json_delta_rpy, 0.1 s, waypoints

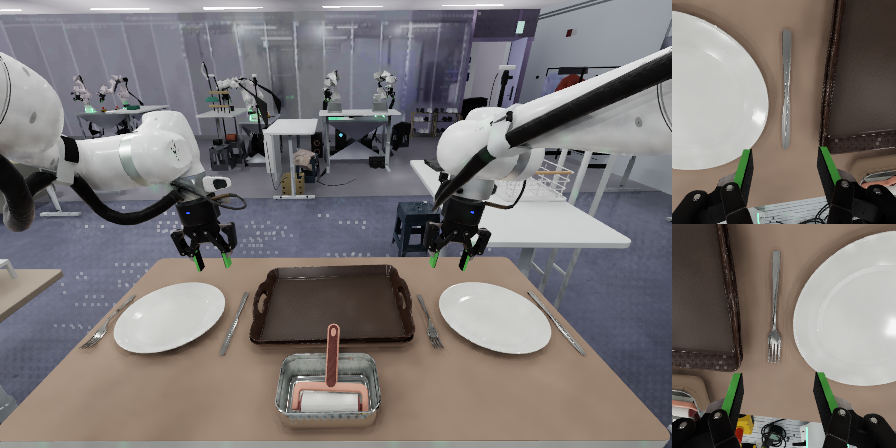R 505 -251 167, -7 14 -99, 1 -99 -14, 68. L 505 300 166, -7 -14 -99, 2 -99 14, 63. Camera -113 -2 573, 90 2 -44, 2 -100 -1

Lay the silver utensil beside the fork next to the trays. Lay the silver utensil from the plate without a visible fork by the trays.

{"right": {"position": {"x": -0.7, "y": -3.1, "z": 5.0}, "rotation": {"roll": -0.1, "pitch": 0.6, "yaw": 0.2}, "grip": 1.00}, "left": {"position": {"x": -2.2, "y": 1.1, "z": 6.1}, "rotation": {"roll": -0.4, "pitch": 0.3, "yaw": -0.3}, "grip": 1.00}}
